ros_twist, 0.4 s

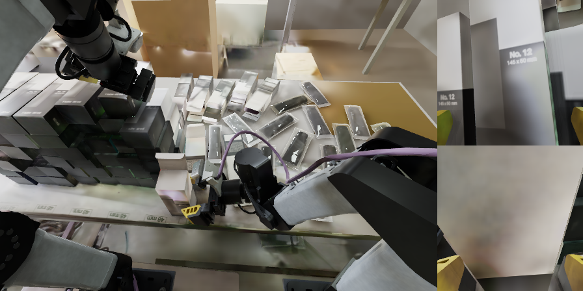R 193 100 87, 0 96 -27, 100 -2 -7, 79. L 333 242 305, 47 26 -85, -9 -94 -33, 94. Camera -17 -1 550, 62 7 -78, 6 -100 -4

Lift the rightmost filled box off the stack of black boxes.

right_twist: {linear: {x: 0.016, y: -0.113, z: 0.079}, angular: {x: 0.08, y: 0.26, z: -0.08}}
right_gripper: {position: 0.080}
left_twist: {linear: {x: -0.005, y: 0.000, z: -0.036}, angular: {x: 0.01, y: 0.01, z: 0.06}}
left_gripper: {position: 0.094}
